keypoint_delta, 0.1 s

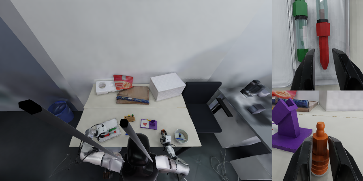R 252 969 348, -14 1 99, 99 0 14, 17. L -293 974 314, 39 91 16, 40 -1 -92, 20. Camera 1019, 0 75 66, 100 0 0

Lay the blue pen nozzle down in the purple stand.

R499482500516501502483501497 L515478504501499502506499494
